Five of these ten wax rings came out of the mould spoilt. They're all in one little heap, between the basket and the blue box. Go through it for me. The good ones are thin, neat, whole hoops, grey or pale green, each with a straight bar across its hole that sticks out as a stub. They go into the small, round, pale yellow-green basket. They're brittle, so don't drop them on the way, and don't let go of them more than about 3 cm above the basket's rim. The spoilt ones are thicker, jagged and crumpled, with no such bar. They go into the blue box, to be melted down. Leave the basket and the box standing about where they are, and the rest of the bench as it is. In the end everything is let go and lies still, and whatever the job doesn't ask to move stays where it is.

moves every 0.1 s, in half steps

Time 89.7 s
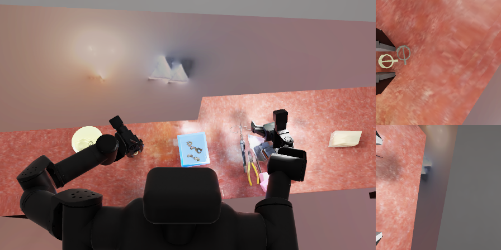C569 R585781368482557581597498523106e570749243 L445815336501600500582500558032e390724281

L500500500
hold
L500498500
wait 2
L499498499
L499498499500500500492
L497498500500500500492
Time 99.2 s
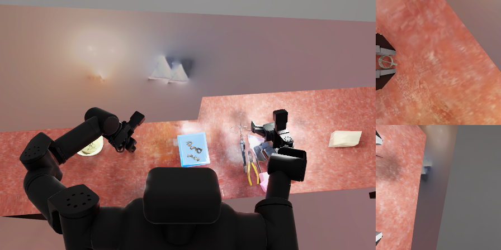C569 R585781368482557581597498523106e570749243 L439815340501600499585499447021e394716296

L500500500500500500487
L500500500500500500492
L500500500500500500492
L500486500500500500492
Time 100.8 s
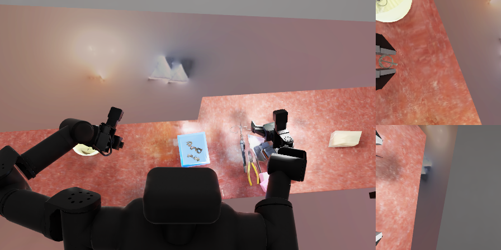C569 R585781368482557581597498523106e570749243 L429799341505598516596500470021e378705281

hold
hold
L486488501500498500490
L472476501501496501490
L438466503504492504490
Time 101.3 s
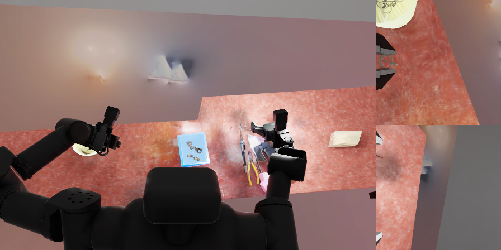C569 R585781368482557581597498523106e570749243 L424796341504598517596500472021e376702279

L415464504507492504490
L391478504506492505490
L384492500504492504490
L397512501502494504490
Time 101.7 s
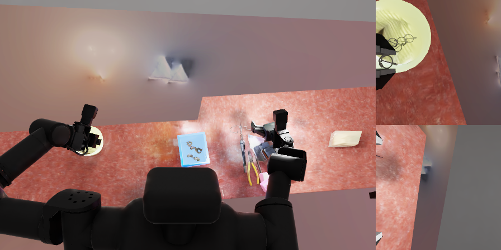C569 R585781368482557581597498523106e570749243 L403792342501598522597504477021e371693272

L414526500502494504490
L452550497
L471568493
L495566493
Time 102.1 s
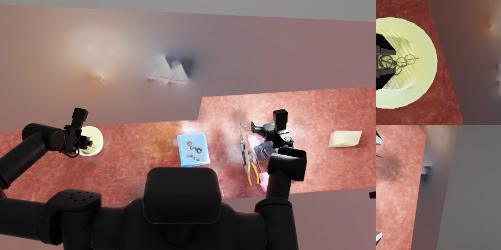C569 R585781368482557581597498523106e570749243 L394802343500597523598505479021e371694272

L498550493
L501526496499500499514
L501512496499500499512e503514497
L501504499500500500508e501510496
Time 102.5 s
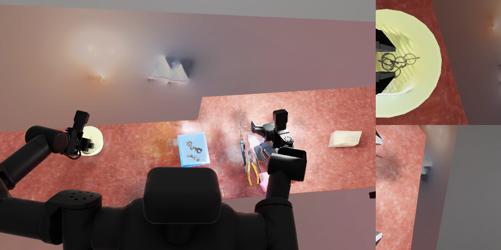C569 R585781368482557581597498523106e570749243 L393807342500597522598505479030e372698272

L503504497
hold
hold
hold
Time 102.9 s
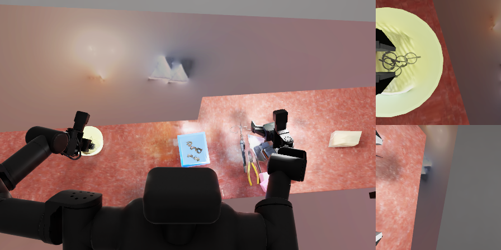C569 R585781368482557581597498523106e570749243 L393807342500597522598505479031e373698272

hold
hold
L500482500
L500466500
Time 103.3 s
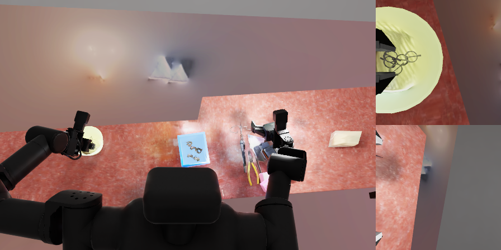C569 R585781368482557581597498523106e570749243 L394805341500598522598504479031e372697271

L497436500
L497416497
L493416493
L492424485
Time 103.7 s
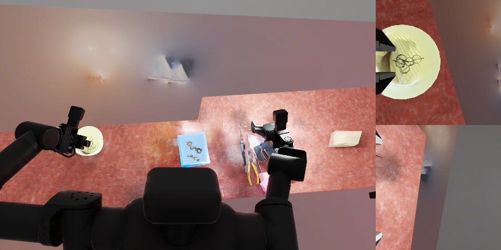C569 R585781368482557581597498523106e570749243 L394790340500598522598504480031e369688268

L492444482
L492460485
L497480492
L497492500
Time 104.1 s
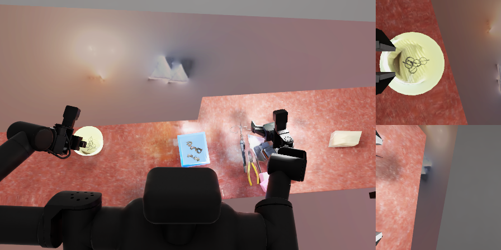C569 R585781368482557581597498523106e570749243 L393784337500598522598505479031e368681265

hold
hold
hold
hold
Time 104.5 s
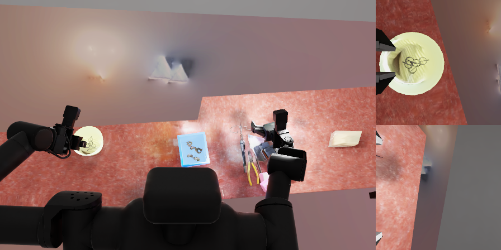C569 R585781368482557581597498523106e570749243 L393784337500598522598505479031e368681265

hold
hold
hold
hold
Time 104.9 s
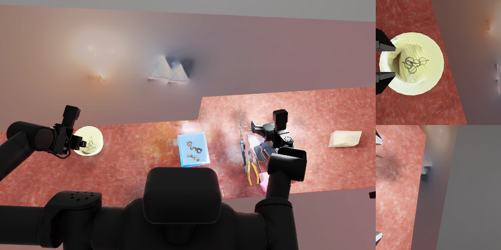C569 R585781368482557581597498523106e570749243 L393784337500597522598505479031e368681265

hold
hold
hold
hold
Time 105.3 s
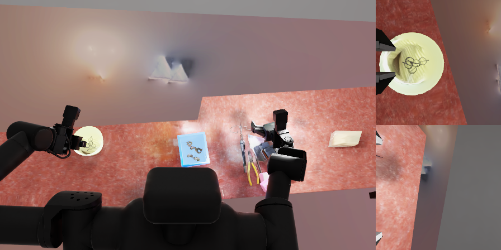C569 R585781368482557581597498523106e570749243 L393784337500597522598505479031e368681265

done
